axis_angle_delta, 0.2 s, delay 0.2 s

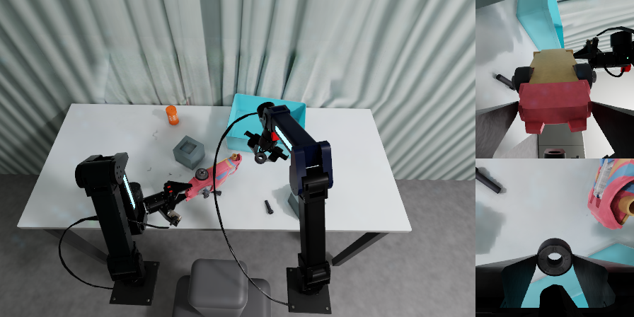R 428 -117 143, 6 12 -99, 53 84 13, 44. L 279 139 132, 50 -85 -17, -8 -23 97, 91. Camera -142 -32 1003, 54 0 -84, 4 -100 2

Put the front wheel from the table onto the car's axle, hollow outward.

right position: -1.5 7.1 5.7; rotation: 0.19 -0.16 0.97 22.9; gripper: 0.0
left position: -0.1 -0.2 -0.1; rotation: 0.00 -0.72 -0.70 0.6; gripper: 5.3
